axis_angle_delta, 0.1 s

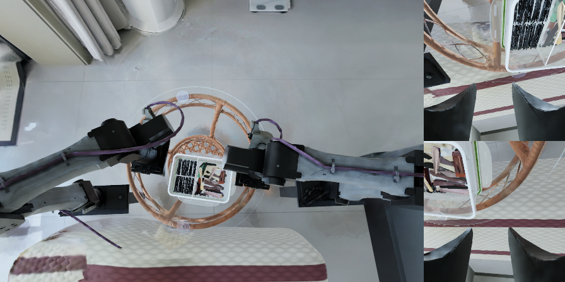R 29 -93 141, 2 12 -99, -18 -98 -12, 42. L 74 169 146, -4 -13 -99, -16 -98 13, 42. Camera 4 7 873, 21 -1 -98, -4 -100 0

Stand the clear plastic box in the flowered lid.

right position: 0.2 0.2 1.5; rotation: 0.96 -0.17 0.24 2.1; gripper: 4.2
left position: 0.3 0.4 0.7; rotation: -0.68 -0.12 -0.72 1.4; gripper: 4.2
